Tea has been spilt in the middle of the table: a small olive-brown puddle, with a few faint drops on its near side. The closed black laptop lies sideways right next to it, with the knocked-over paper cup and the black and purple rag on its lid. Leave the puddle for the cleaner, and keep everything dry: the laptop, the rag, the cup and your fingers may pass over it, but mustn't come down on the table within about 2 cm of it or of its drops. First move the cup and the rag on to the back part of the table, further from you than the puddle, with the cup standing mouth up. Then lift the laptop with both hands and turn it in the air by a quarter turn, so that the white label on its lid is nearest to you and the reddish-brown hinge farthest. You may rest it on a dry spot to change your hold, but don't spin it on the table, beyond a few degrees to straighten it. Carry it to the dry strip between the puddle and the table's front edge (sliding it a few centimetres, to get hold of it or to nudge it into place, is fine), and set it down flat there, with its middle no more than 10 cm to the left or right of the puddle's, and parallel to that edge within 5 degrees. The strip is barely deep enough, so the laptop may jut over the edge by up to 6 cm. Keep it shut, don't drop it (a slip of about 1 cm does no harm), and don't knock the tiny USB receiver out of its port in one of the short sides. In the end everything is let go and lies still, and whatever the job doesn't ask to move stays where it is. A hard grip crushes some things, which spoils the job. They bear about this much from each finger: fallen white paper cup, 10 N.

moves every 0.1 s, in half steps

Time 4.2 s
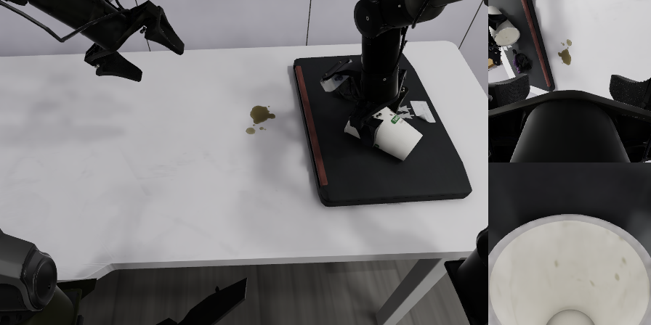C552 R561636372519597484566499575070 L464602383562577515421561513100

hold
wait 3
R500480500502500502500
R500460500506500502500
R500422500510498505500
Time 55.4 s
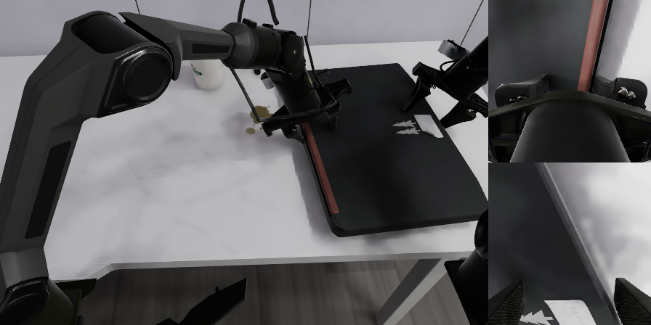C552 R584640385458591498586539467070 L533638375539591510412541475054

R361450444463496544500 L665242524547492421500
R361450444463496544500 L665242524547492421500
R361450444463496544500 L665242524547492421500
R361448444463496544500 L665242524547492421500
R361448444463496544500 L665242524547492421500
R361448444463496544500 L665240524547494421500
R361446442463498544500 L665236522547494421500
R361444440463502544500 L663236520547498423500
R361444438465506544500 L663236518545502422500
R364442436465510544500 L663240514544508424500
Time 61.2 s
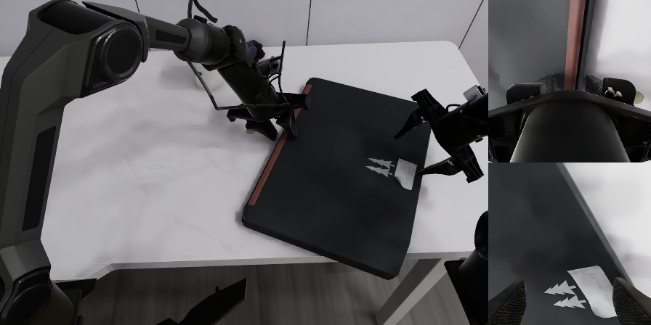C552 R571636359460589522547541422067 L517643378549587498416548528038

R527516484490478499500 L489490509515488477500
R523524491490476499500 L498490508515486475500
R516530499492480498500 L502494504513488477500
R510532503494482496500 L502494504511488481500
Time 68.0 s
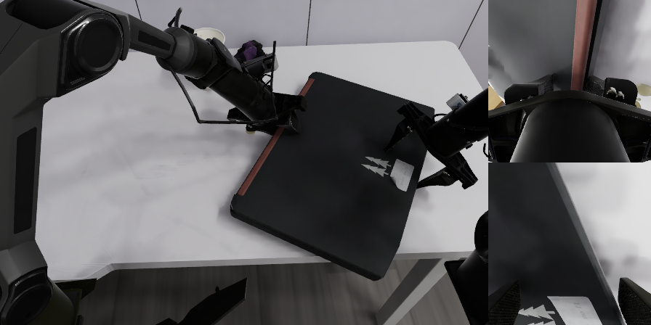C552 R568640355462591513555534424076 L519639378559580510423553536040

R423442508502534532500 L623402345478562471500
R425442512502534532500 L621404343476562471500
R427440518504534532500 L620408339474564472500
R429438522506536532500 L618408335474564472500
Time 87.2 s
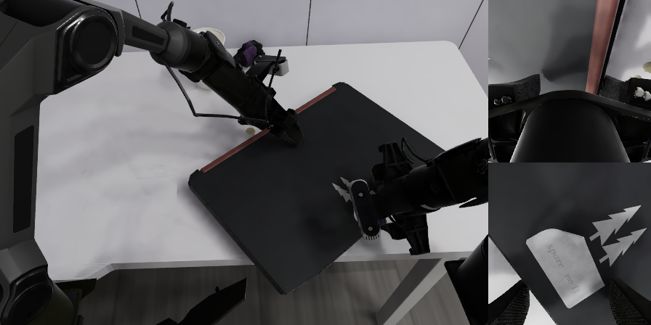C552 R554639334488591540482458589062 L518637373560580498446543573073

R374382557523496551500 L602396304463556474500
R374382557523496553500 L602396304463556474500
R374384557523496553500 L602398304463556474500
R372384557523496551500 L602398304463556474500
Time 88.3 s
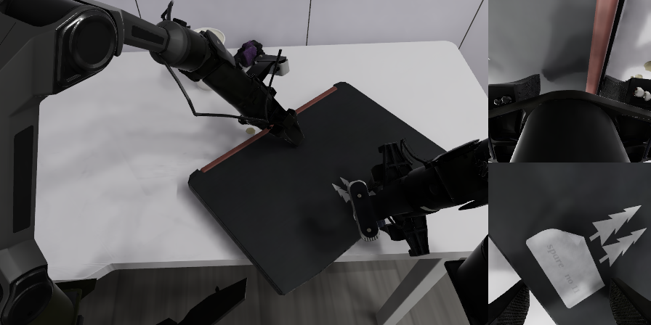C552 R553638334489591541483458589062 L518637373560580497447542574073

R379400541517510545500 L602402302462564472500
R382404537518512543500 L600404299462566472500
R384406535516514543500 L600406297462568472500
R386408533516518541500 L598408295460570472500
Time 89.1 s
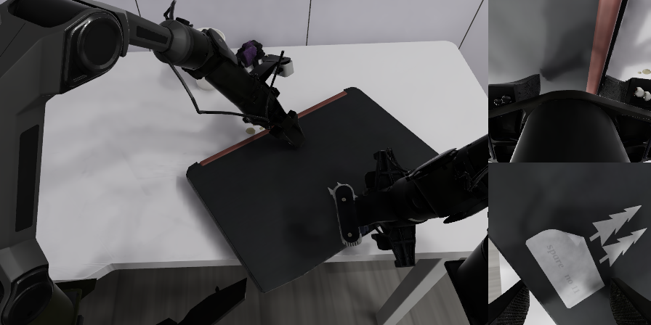C552 R550638329495591540493459591062 L519637372561579492456542579073

R408424535520524533500 L588408289459574474500
R414426537520524531500 L587410287459574474500
R420428539522524529500 L585410285459574474500
R423430542523526525500 L583410284457574473500
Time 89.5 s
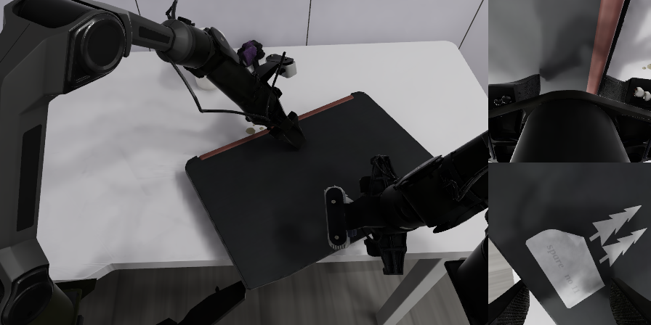C552 R547637326498591540501460592062 L520637372562578490462541583073

R429432544525526523500 L581412282457574473500
R435434546525528521500 L581412282455574475500
R441436549527528522500 L577412280455574475500
R445436551527528520500 L575412280455576475500
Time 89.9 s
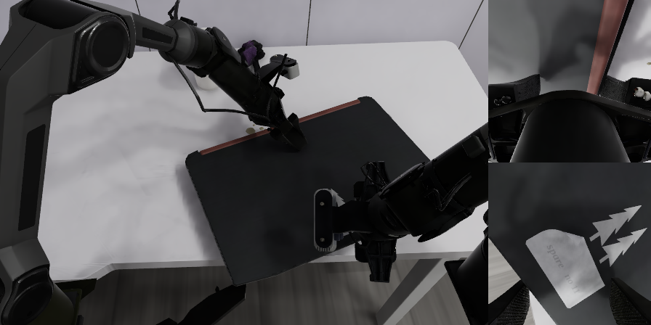C552 R544637324502592540508460591062 L521637371562577487468540586073

R451436553527528518500 L573412278455576475500
R455438555529528514500 L571414278453576477500
R459438556529530512500 L569414276453576477500
R463440558531530512500 L567414276453576477500
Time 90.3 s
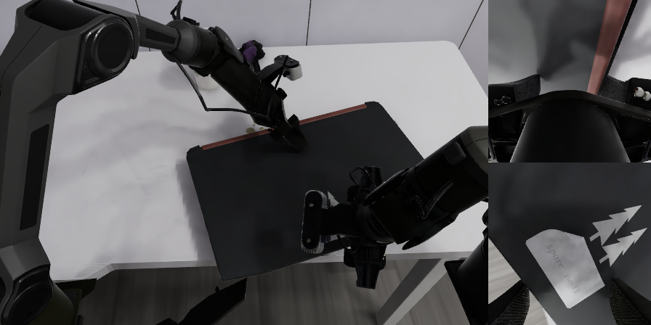C552 R541637322505592540516460590062 L522637371562577484474539588073

R468440560531530510500 L563414273453578477500
R472440562532530508500 L561414275453578479500
R476440565532530506500 L559414275451578479500
R480440567534530506500 L557414275451576479500
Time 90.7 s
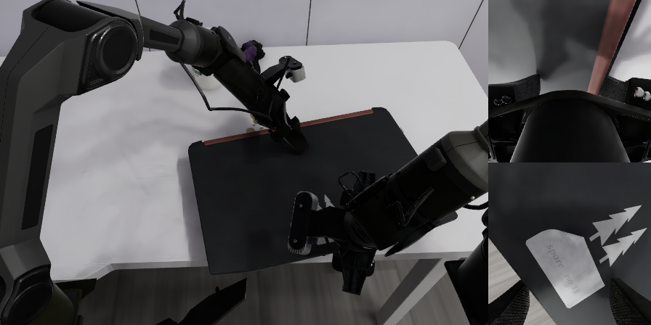C552 R538637320508592539523460589062 L523637370562576481481538591073

R484442569534530504500 L553416275451576479500
R488442571534530502500 L551416275451576481500
R492442574534530502500 L549416276451576481500
R498442576536528500500 L549414276449574481500
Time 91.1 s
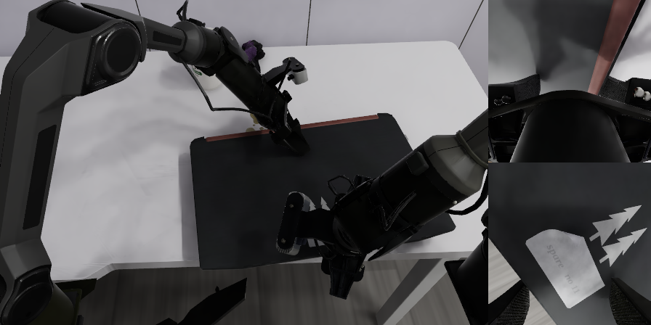C552 R535637318510592538529461587062 L524637369562575479487537592073

R502442576536526500500 L547414276449572483500
R503442578536524498500 L545416278449570483500
R505442580536522498500 L543416278449570485500
R509442583536520498500 L541416280449568485500
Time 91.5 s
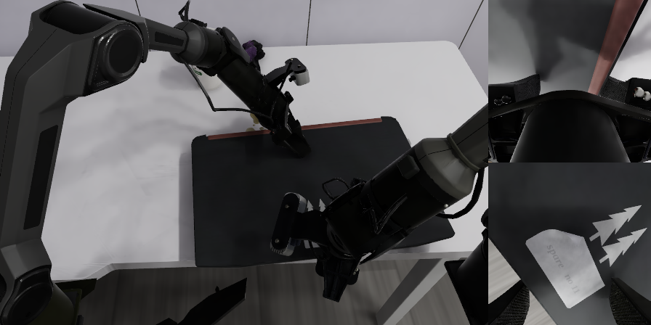C552 R534637317512592537532461586062 L524637368562575477489537592073

R511442585536518498500 L541414282447568485500
R511442585536518498500 L541414282447566485500
R511442585536518498500 L541414282447566485500
R511442585536518498500 L539414282449566485500
R511442585536518498500 L539414282449566485500
R511442585536518498500 L539416282447566485500
R511442585536518498500 L539416282447566485500
R511444585536518498500 L539416282449566485500
R511444585536520496500 L539416282449568485500
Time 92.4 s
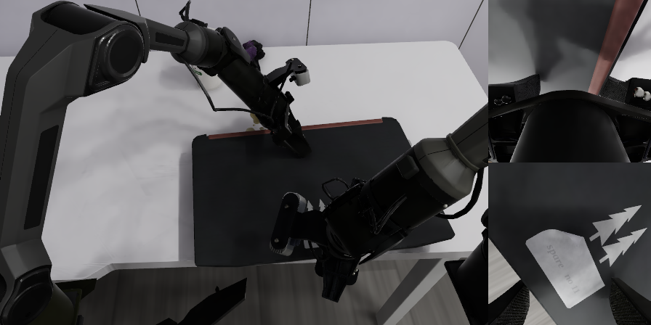C552 R534637317512592537533461586062 L525637368562575477490536593073

R511446583536522496500 L539418280449568485500
R511448583538524496500 L539420280449570485500
R513450581538524496500 L539422278447570485500
R513452581538526494500 L539424278447572483500
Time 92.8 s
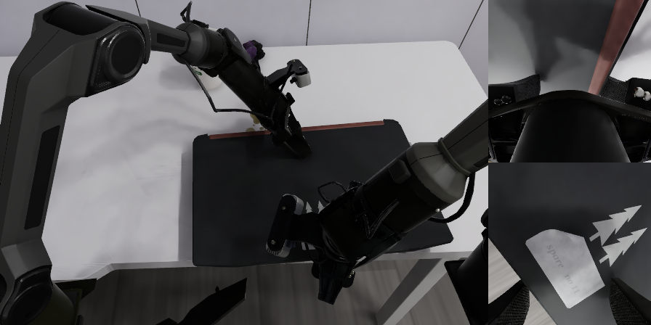C552 R533638316513592538535460585062 L525638368562575476492536593073

R513454583538526494500 L537426278447572483500
R515456583538526494500 L537428278447570483500
R517456583536524494500 L537430280447568485500
R517458583536524494500 L537432280447568485500
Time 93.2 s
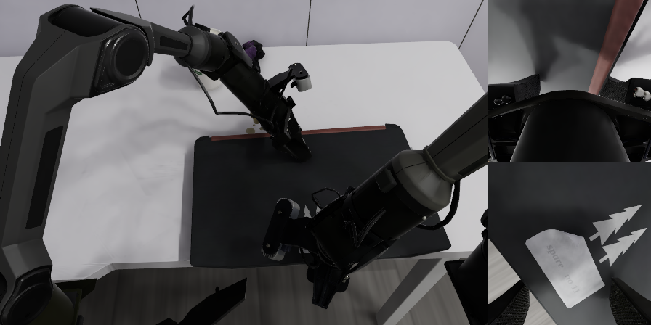C552 R532640315515592537537460584062 L525640367562574475496535593073

R519460585536522494500 L537432282445566485500
R521460587538522494500 L537432284447566485500
R523458589538520494500 L537430284447564485500
R527458592539520492500 L537430286447564485500
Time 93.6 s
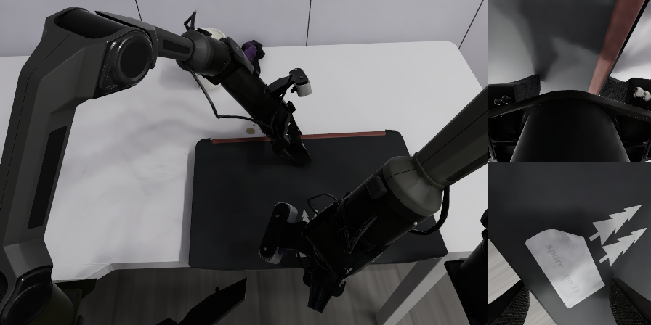C552 R531642315515592537539460583062 L526642367562574474497535593073

R529456594539518492500 L536428288447562485500
R531456594539516490500 L536428288447562485500
R533456594539516490500 L536430288447562487500
R533456594539516488500 L536430290447562485500
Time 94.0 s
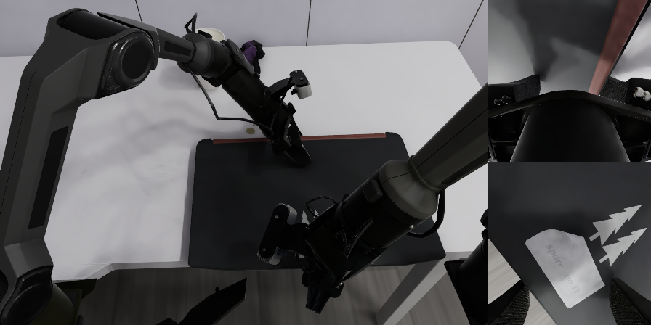C552 R531643315515592537540460583062 L526643367562574474497535594073

R535456594539516488500 L536430290447562487500
R535456594539516488500 L536430288447562487500
R537456592537516488500 L532434292445560489500
R537456590537514486500 L530442291444558491500
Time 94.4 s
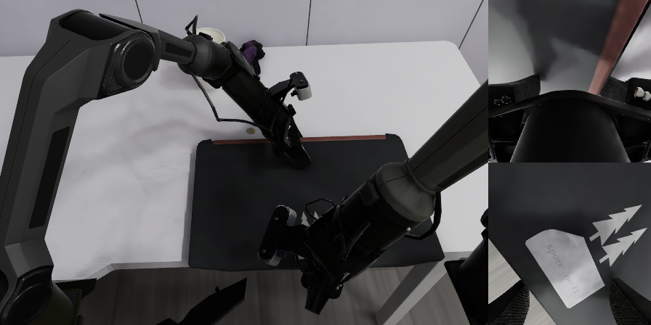C552 R531644315515592537540460583062 L526644367562574474497535594073

R535458584535514486500 L527452305448554491500
R533464578531512488500 L524462321450550493500
R530468566527510488500 L521472347456542495500
R527472558523510489500 L518484371462534498500
R521478547519508491500 L512494397468528498500
R518484535514506493500 L506504424474522498500
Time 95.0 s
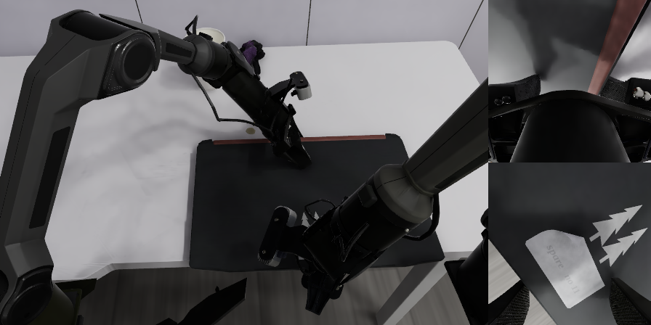C552 R531645315515592537540460583062 L526644367562574474498535594073

R512488527512504495500 L503504450482514499500
R507490518508504496500 L501506476488508499500
R503492512506502498500 L498504494494504500500
R500494506 L497500510498500498500
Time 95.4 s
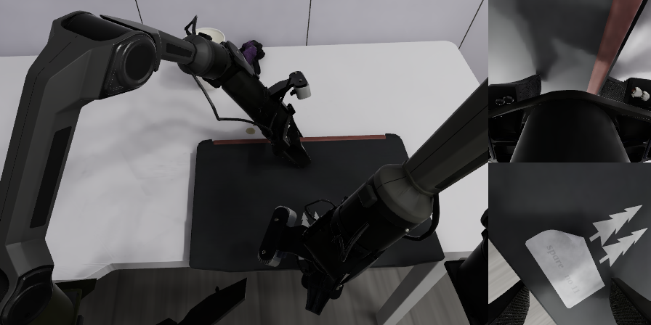C552 R531645315515592537540460583062 L526644367563573473498536593071

R500494506 L498500508
R500494508 L500500506
R499494510
R499494510
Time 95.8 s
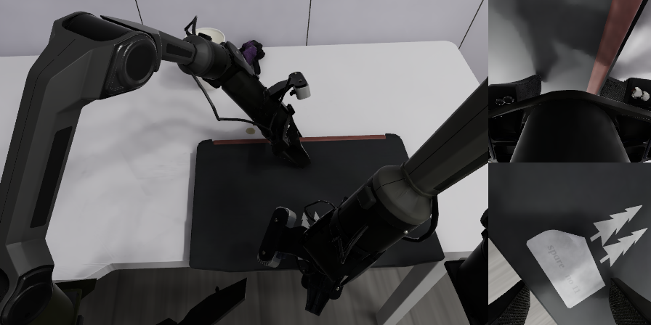C552 R531645315515591538539459582061 L526644367563573472498537593071

R499494510
R499494510
R500494508
R500494508
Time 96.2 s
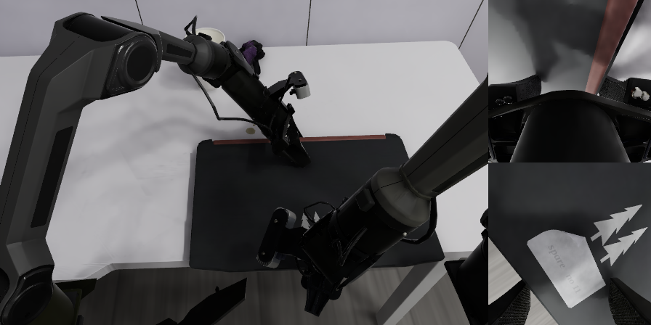C552 R531645315516591538540459582061 L526644367563573472499537593071

R500494508
R500494508
R500494508
R500494500502500500500 L498496506
R501492490 L495492514
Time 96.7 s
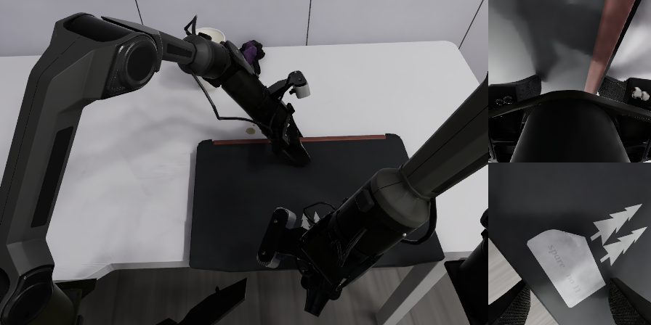C552 R531645315516591539540458581061 L526644368563572472499537593071

R503488484 L495486520
R503484478 L497482522
R500476474 L499474518
R496468472496500504500 L499466516
